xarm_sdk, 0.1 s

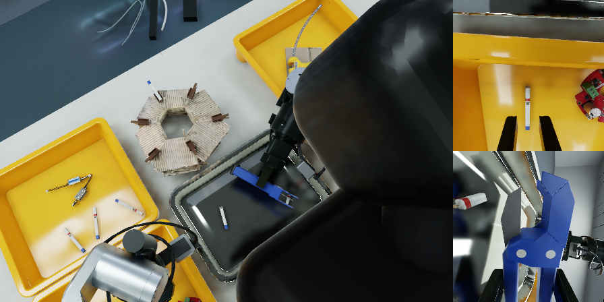R 221 -38 54, -41 84 -35, -16 32 94, 45. L 186 276 56, -1 -3 -100, -100 -5 1, 19. Camera 89 156 891, 28 -19 -94, -57 -82 0
right.set_servo_cartesian([220.8, -37.6, 53.7, 110.7, 0.3, -153.9])
right.set_gripper_position(606)
left.set_servo_cartesian([186.1, 275.8, 55.5, 179.6, -1.5, -87.0])
left.set_gripper_position(261)

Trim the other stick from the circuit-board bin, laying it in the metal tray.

right.set_servo_cartesian([220.8, -37.6, 53.7, 110.8, 0.2, -153.9])
right.set_gripper_position(575)
left.set_servo_cartesian([184.8, 317.5, 41.3, 180.1, 0.0, -88.6])
left.set_gripper_position(270)
